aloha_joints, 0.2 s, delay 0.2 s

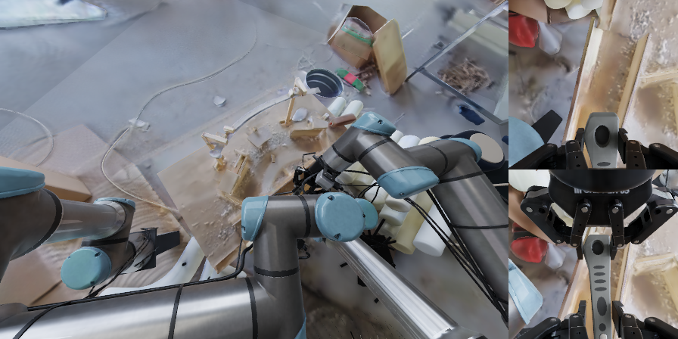R joints 95 -129 129 -72 -68 49, 119 -231 239, -32 34 -88, 73 68 0, 34. L joints -8 -71 83 -104 -87 -50, 58 -170 233, 4 -5 -100, 74 68 0, 42. Camera 74 -3 765, 29 -13 -95, -17 -98 9
[-0.139, -1.239, 1.451, -1.823, -1.523, -0.877, 0.49, 1.658, -2.251, 2.255, -1.253, -1.191, 0.851, 0.39]

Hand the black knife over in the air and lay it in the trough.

[-0.139, -1.240, 1.452, -1.823, -1.523, -0.877, 0.02, 1.610, -2.245, 2.149, -1.149, -1.212, 0.823, 1.00]
